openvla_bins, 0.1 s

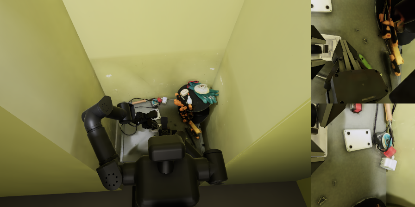R 58 171 1361, -2 -25 97, 100 -5 0, 2. L -1 165 1327, 63 38 68, 7 84 -53, 26. Camera 1303, -2 -53 -85

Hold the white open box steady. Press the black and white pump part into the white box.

128 128 128 128 128 128 0 128 129 130 128 128 128 0
